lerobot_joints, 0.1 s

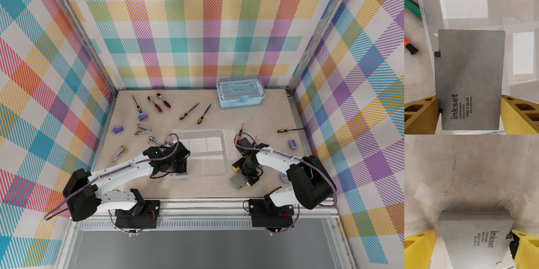R joints 30 80 34 -45 -8 82, 150 -195 14, -8 11 -99, -80 -60 0, 77. L joints -53 69 46 -51 -11 -49, 170 132 103, 31 -11 -94, -6 -99 9, 60. Camera -162 6 950, 51 0 -86, 0 -100 -1
{"right_j1.pos": 30.4, "right_j2.pos": 80.0, "right_j3.pos": 34.4, "right_j4.pos": -45.1, "right_j5.pos": -7.9, "right_j6.pos": 82.1, "right_grip.pos": 83, "left_j1.pos": -53.0, "left_j2.pos": 69.2, "left_j3.pos": 46.3, "left_j4.pos": -50.7, "left_j5.pos": -10.9, "left_j6.pos": -48.7, "left_grip.pos": 65}

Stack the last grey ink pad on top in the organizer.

{"right_j1.pos": 30.4, "right_j2.pos": 80.0, "right_j3.pos": 34.4, "right_j4.pos": -45.1, "right_j5.pos": -7.9, "right_j6.pos": 82.3, "right_grip.pos": 84, "left_j1.pos": -58.7, "left_j2.pos": 68.9, "left_j3.pos": 44.8, "left_j4.pos": -47.6, "left_j5.pos": -18.1, "left_j6.pos": -62.3, "left_grip.pos": 50}
